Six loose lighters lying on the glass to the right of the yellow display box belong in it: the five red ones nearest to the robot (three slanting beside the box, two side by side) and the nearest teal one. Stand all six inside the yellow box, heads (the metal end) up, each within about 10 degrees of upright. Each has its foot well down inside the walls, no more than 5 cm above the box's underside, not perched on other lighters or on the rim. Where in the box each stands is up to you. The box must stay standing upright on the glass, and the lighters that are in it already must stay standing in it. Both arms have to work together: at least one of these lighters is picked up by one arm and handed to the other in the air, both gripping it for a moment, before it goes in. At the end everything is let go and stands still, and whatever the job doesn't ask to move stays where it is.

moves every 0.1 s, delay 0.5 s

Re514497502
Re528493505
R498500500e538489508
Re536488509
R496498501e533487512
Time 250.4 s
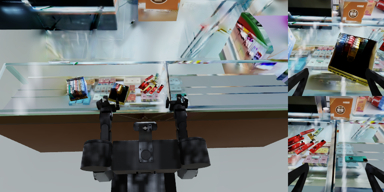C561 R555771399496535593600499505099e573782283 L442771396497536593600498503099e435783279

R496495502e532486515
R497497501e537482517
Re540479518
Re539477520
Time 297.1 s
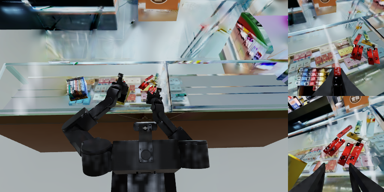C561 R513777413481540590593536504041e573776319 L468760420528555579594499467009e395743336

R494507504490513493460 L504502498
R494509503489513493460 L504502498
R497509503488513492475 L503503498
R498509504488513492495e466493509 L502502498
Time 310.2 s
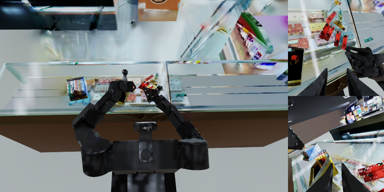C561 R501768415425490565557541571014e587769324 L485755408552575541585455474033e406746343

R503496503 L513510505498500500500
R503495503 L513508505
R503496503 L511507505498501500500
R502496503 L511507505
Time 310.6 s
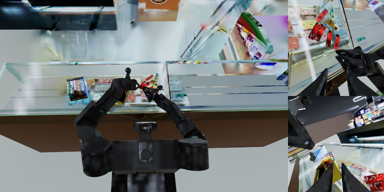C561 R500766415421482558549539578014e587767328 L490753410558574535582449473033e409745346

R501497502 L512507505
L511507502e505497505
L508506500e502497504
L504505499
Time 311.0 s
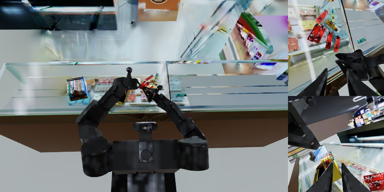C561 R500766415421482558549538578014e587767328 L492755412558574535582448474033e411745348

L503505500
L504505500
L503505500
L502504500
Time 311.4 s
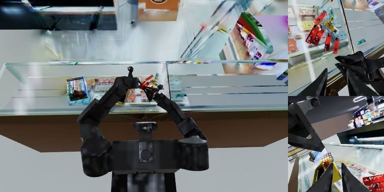C561 R501765416421482558549537579014e587766329 L494756414559574534581447474033e413744349

L502502500
L502501499
L502500499
L502500499
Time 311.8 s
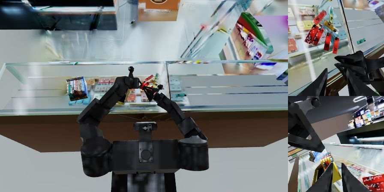C561 R501765416421482558549537579014e587766329 L495756414558574533581448474033e413744350

L502500499
hold
hold
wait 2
R502501500497503499500 L499499497
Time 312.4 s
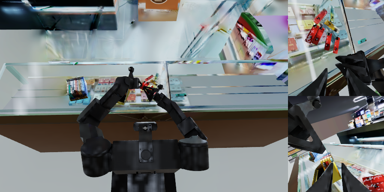C561 R501765416421482558549537579014e587766329 L495757414558574533581448474033e413744350

R503503500495506497500 L497498495
R504500496493509497500 L495497493
R505502494491512496500 L494495491
R504502493491513496500 L492495491
R502498494491512497500 L489497492
R500495494491512498500 L487498492
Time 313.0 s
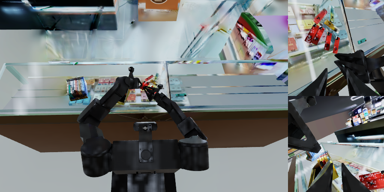C561 R502766418422487561553537576014e587766328 L495757414558575533581448475033e413744350

R497495494492512498500 L488498491
R496496494491512498500 L491499494
R498498495490513497500 L492501497
R497498494491512497500 L493502498e491496497
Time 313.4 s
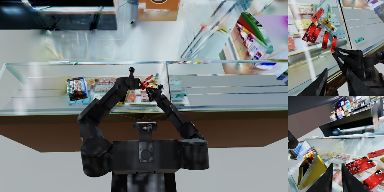C561 R507771419435506576571540558014e587769323 L495755411559574533581448473033e413744349

R495500494491512498500 L493502498e490495497
R494503494490512497500 L492501499
R493502495490511497500 L494499500
R493501496491511497500 L496498500
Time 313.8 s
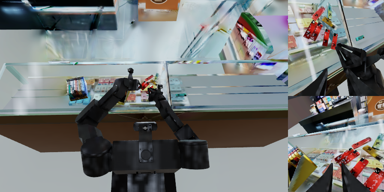C561 R511773419455524586586538534014e582772320 L494754409558574533581448473033e411743348

R495498500491512496500 L496499500
R494501500490512496500e480492525 L498499501
R495506500489512496500e481490526
R497508501489512494530
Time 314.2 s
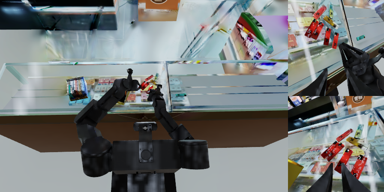C561 R515778418478542588594532509014e575774322 L493755409558574533581448474033e409743348

R497509501489512494530
R496509501489512494517
R499510501489512494500
R498513501490510495500
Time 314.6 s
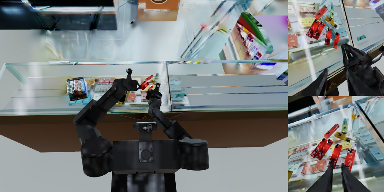C561 R518778417500555584596524485014e568772329 L492755409558575533581448474033e409743348

R498515501491509495500
R495512499494505498500e477506495
R493511500497501500500e479512488
R493514496497502504500
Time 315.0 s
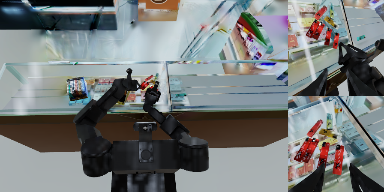C561 R521781417522566572592510463042e562767339 L492754409558574533581448474033e409743348

R495518494496501502500
R496516496497501502500
R494514496498501503500
R493515495497501502500e488508490
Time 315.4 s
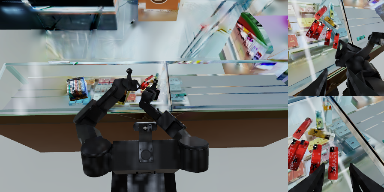C561 R523782420535568565588500453042e557764344 L492754409558574533581448474033e409743348

R493514494497501502500e488508490
R493511494497501503500
R494508495497500503500
R494506496
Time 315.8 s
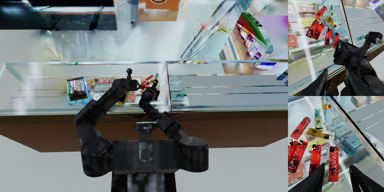C561 R523785420535568564588500452042e554766342 L492755409558574533581448474033e409743348

R495505496
R495506496
R494505496
R494505496
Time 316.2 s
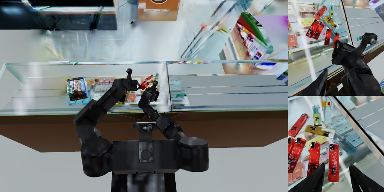C561 R523788420535569563587500451042e552767340 L492755409558574533581448474033e409743348

R496504497
R499502499
hold
hold
hold
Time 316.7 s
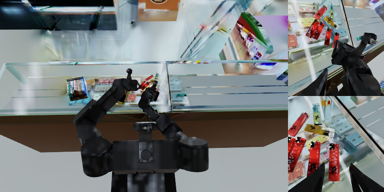C561 R522788419535570562587500451042e552768340 L492755409558574533581448474033e409742348

R499505500
R499509501501499500500
R500512500
R501511500
R500506500
R500503500
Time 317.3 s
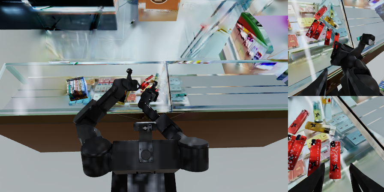C561 R521789419534571562587501451043e551768339 L492755409558574533581448474033e409742348

R500504500
R500506500
R500506500
R499505499
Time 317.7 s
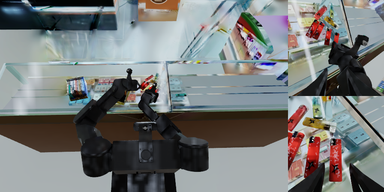C561 R521793419533570563588501452043e551769337 L492755409558574533581448474033e409742348

R500505499
R500505500e502498502
R500504500e502498503
R502504500
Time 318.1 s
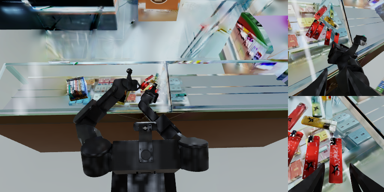C561 R521795420533570563588501452043e550770337 L492755409558574533581448474033e409742348

R501504499
R502504499
R502504499
R502504499
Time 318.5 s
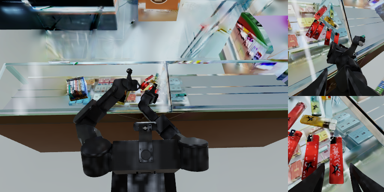C561 R521796420533570563587503451043e549770336 L492755409558574533581448474033e409742348

R502504499
R501504499
R501503499
R501503499
R501504499
R501503499
R501503499
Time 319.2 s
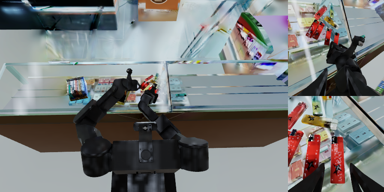C561 R521796420533570563587502452043e549770337 L492755409558574533581448474033e409742348

R501503499
R501503499498500499483
R501503499498500499483
R500503500499499499491
R501503500
R501503499
R501503499
R501503499499500499494
